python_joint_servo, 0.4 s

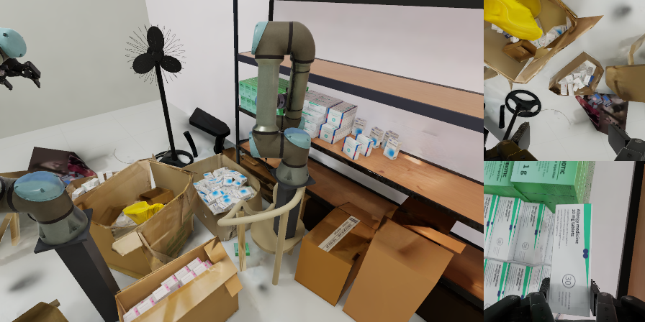R joints 66 -76 156 -242 -127 94, 358 -664 884, 45 -86 -24, 23 -15 96, 44. L joints 72 -127 111 -103 -83 -15, 371 529 1087, 48 -2 -88, 2 100 -2, 87. Camera -802 60 1399, 77 -27 -57, -33 -94 0
right.servo_j([1.150, -1.327, 2.720, -4.227, -2.216, 1.645])
right.gripper.move(0.044)
left.servo_j([1.249, -2.216, 1.938, -1.790, -1.450, -0.261])
left.gripper.move(0.087)

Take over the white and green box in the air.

right.servo_j([1.180, -1.497, 2.814, -4.141, -2.171, 1.563])
right.gripper.move(0.004)
